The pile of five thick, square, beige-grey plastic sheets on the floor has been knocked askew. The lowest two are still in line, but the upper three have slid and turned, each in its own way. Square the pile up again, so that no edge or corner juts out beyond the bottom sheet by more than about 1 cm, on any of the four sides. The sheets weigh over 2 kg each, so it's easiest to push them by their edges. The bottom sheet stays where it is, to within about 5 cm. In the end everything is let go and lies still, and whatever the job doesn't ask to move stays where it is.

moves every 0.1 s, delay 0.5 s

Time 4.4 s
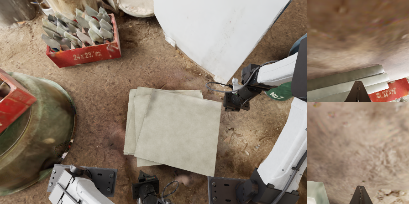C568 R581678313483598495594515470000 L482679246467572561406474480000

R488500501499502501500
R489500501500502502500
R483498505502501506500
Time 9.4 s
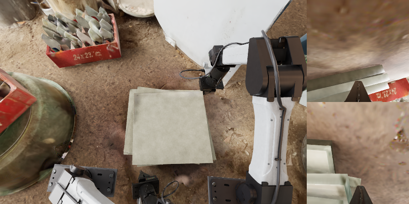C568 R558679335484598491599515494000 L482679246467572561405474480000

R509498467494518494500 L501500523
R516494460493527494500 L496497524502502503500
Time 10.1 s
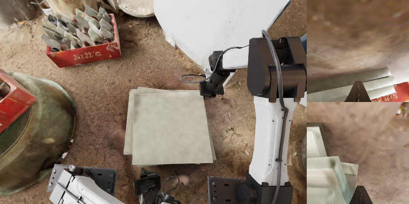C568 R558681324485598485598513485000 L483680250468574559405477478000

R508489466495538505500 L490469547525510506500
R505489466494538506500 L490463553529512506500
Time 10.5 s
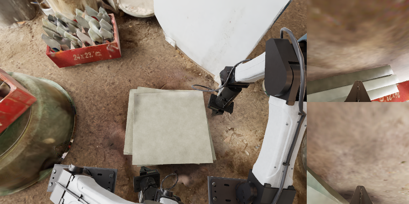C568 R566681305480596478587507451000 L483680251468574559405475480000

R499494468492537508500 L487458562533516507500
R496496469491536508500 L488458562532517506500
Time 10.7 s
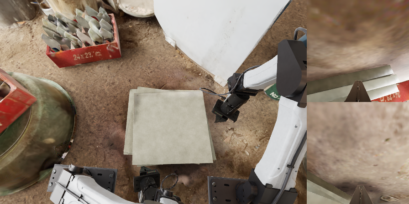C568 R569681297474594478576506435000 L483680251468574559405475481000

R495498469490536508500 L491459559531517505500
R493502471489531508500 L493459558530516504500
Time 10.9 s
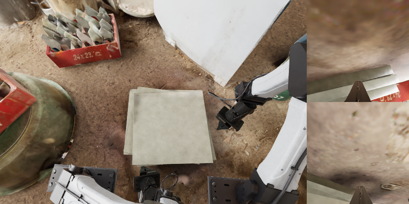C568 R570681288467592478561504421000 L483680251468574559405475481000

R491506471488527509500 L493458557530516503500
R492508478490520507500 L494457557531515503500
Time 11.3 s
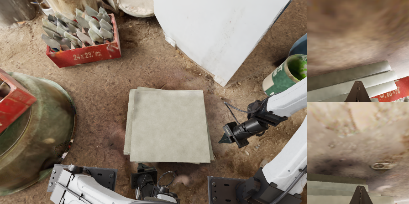C568 R569680273451586484527497404000 L480680255468572562405473482000

R502500503 L502500497
R503500503
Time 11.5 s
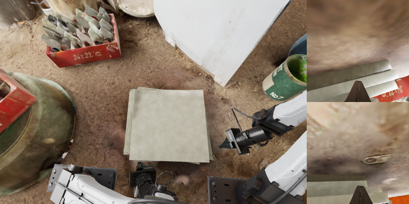C568 R568681267445583488511492401000 L479680256469572563405473484000

R503500503
R503500503 L498499501
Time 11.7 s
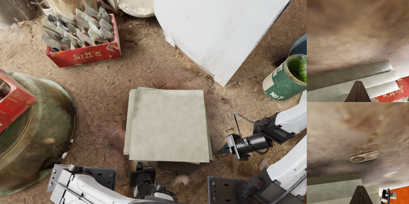C568 R567682263440579488502487401000 L479680256471572563404474485000

R503500503 L497499501
R503500503 L498499501
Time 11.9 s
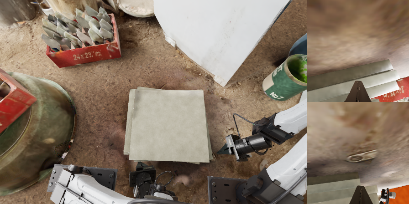C568 R566682263440579487503487401000 L480680256471572563405474485000

R502500503
R502500503
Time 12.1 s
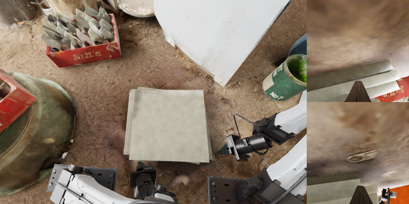C568 R566682263440579488503487401000 L480680256471572563404475485000

R502500503
R502500503 L499497502
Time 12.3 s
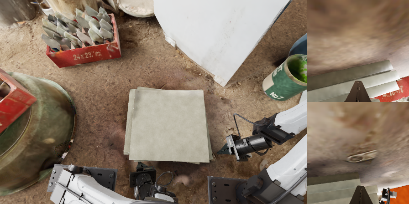C568 R566682263440579488503487401000 L480680256471571563405474484000

R502500503 L497495505499500500500
R502500503 L498494509500501499500
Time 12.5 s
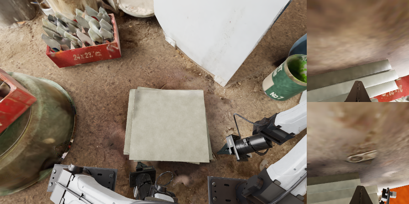C568 R566682263440579488502487401000 L479680256470571564405474484000

R502500503 L499493512501502499500
R502500503 L500487518507503500500
R502500503 L498480525512505502500
R502500503 L496473532518507503500
R502500503 L494466540523509504500
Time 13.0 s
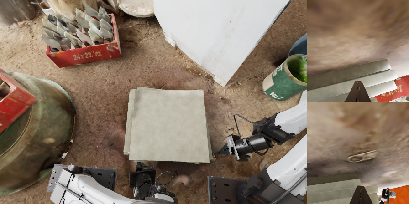C568 R566682263440579488502487401000 L479680256470571564405474484000

R502499502 L493460545527511505500
L492454550531513506500
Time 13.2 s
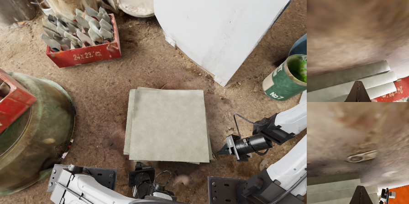C568 R566682263440579488502487401000 L478680256470572563405474485000

L490454552531513506500
L492456552530514504500
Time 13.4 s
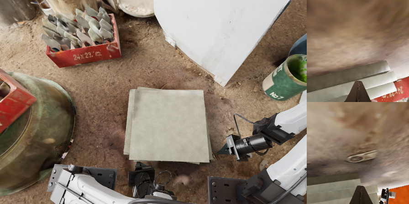C568 R566682263440579488502487401000 L478680256470572563405473485000

L493458552528515503500
L494459551528516502500
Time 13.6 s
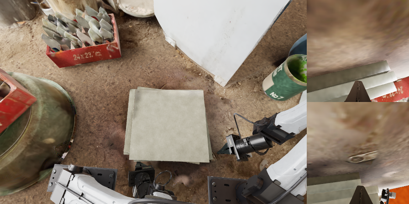C568 R567682263440579488502487401000 L478680256470572563405473485000

L495458551528516503500
L495457551529515503500
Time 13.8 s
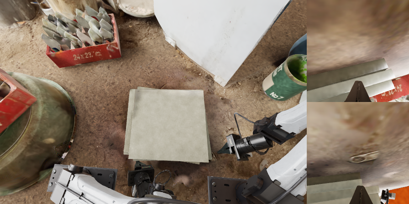C568 R567682263441580489502488401000 L477679257469570564405472484000

L495457551529515503500
L496456551529515502500
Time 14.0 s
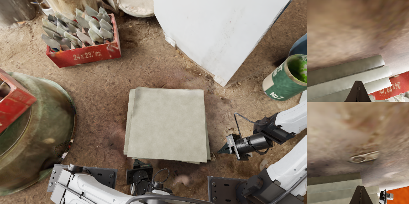C568 R567682263441580489502488401000 L476679259468569565405471484000

L499455551531515502500
L500453553533514502500
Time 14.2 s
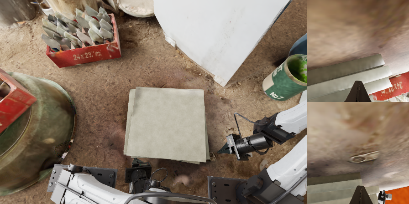C568 R567682263441580489502488401000 L475679260470570565405472486000

L500500500500500500500
L500500500500500500500
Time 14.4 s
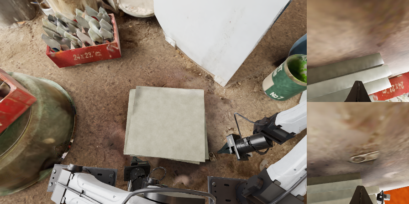C568 R567682263441580489502488401000 L474679262471570566405472488000

L504499500
L502498501
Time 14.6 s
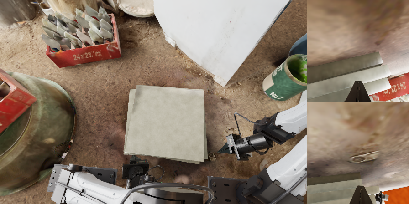C568 R567682263441580489502488401000 L473679263472570566405472489000

L502499501
L502499501
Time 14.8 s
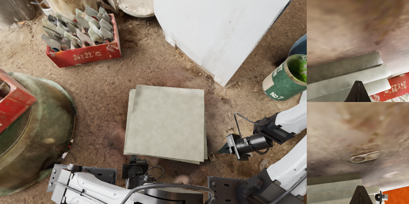C568 R567682263441580489502488401000 L472679263473570566404472490000

L502499501
L502499501
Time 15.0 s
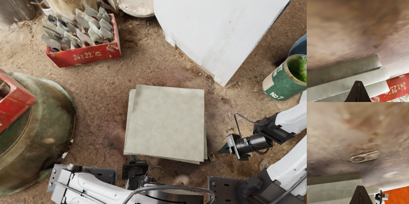C568 R567682263441580489502487401000 L472679262472570566405472490000

L501499501
hold
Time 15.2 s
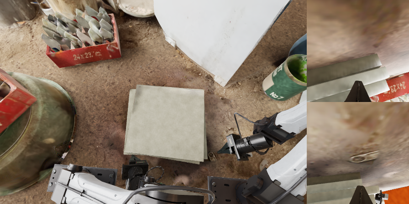C568 R567682263441580489502487401000 L473679262472570566405472489000

hold
hold
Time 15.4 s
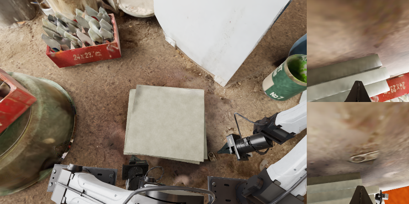C568 R567682263441580489502487401000 L473679262472570566404473489000

hold
hold
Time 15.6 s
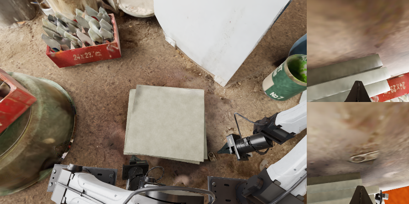C568 R567682263441580488502487401000 L473679262473569567404473489000

L499499491
L498499482
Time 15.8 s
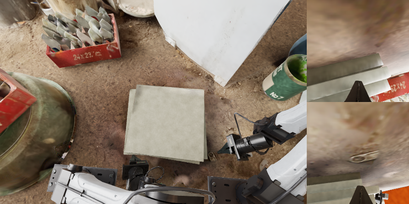C568 R567682263441580488502487401000 L473679262473569567404473489000

R490504499499502500500 L504494483494496501500
R481508498498505500500 L508490488488490502500
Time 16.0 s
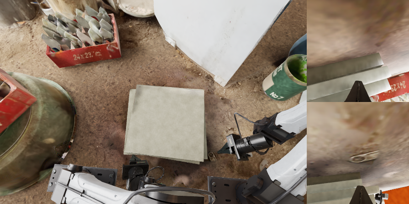C568 R567682263441580488502487401000 L473679262473569567404473489000

R471508494497507502500 L515475494480484503500
R462506488493509505500 L525465494472482502500
R464503486492509506500 L526457497467484500500
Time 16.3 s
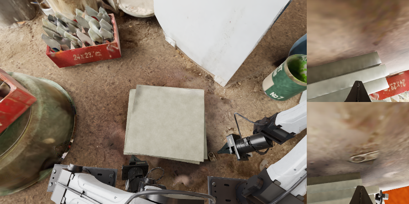C568 R567682263441580488502487401000 L473678261473568569405472491000

R469500488493507506500 L522455498465487498500
R475498490494506507500 L512460500466487495500
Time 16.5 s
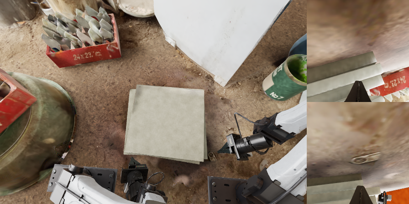C568 R567683264442581490502489401000 L472677259471567568406468491000

R476497490495505507500 L506466502467485492500
R473492487495506511500 L494482504472479492500
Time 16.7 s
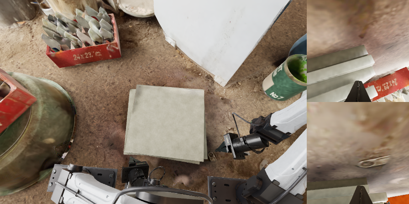C568 R564684265444582492500491400000 L472672260461570560408464483000

R468487484494506515500 L488495505476474492500
R465481481493507519500 L482503505480470493500
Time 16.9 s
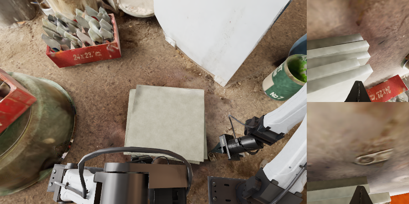C568 R560685265443582492498489401000 L475664262454577545411460478000

R463478480492507521500 L478504504481469494500
R458473478492508524500 L475506502482468494500
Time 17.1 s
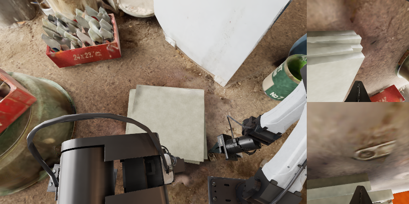C568 R558685265442581493496488401000 L474657264451582528413457475000

R453467476491510528500 L473507500482468494500
R451467475491511528500 L474509497483467494500
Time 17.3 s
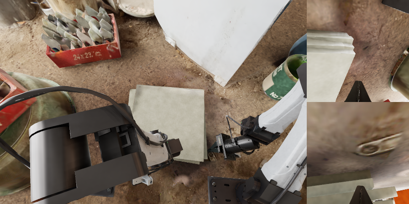C568 R556684265439579494494488401000 L471655267450586511416455468000

R449467473492512528500 L476510496484467493500
R446466472492513528500 L480513496485467491500
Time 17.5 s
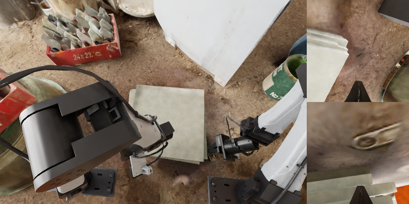C568 R555683265438578494494488401000 L466656269451587495422454457000

R443466470492513529500 L484515499488467489500
R441465469491512530500 L490520502491466487500
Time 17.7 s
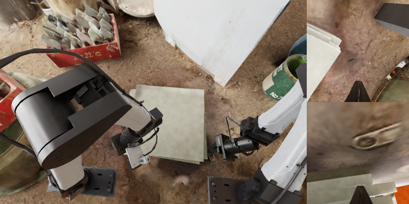C568 R555683265438578494494487401000 L460657271455587479431452446000

R439464468491511531500 L493524505493465486500
R437461468491511533500 L499526506495468486500
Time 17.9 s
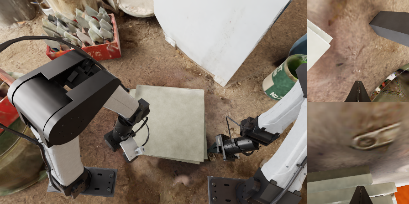C568 R555683265438578494493487401000 L454659271461585465443448437000

R500500500500500500500 L500500500500500500500
R500500500500500500500 L500500500500500500500
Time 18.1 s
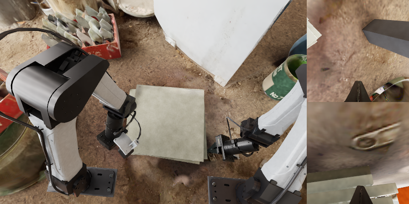C568 R554684264439579497491489401000 L448661269470582451455443431000

R502500500 L500498503
R500500498 L498501504501494498500
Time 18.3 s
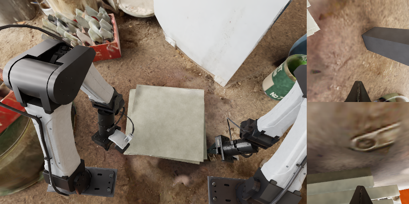C568 R554684264440580498489489401000 L444665268484580442468440426000

R499500498 L500501503501497498500
R498500498 L501501503501498498500
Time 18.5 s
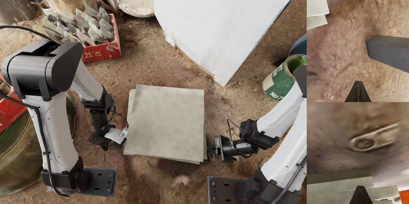C568 R554684264440580499488490401000 L441669268495578438477439424000

R498500498 L501501503501498498500
R498500498 L501501503501498498500
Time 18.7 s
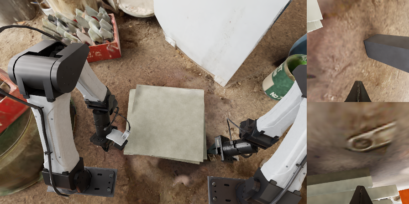C568 R554684264440580498488488401000 L442668267491578438474438426000

R498501498 L502501502
R498501498 L502501502
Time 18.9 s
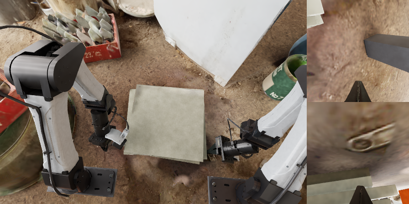C568 R554684264440580498488489401000 L441668267492578438476438425000

R498500498 L502501502
R498500498 L502500502
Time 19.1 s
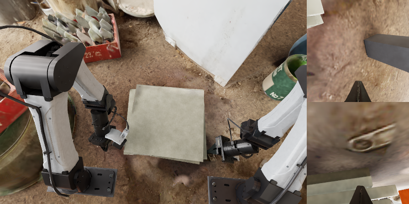C568 R555684264440580498488489401000 L441668267492578438476438425000

R498500498 L503500501
R498500498 L502500501
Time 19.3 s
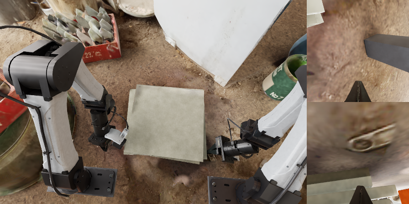C568 R555684264440580498489489401000 L441668267493578438477438425000

R498500498
R498500498
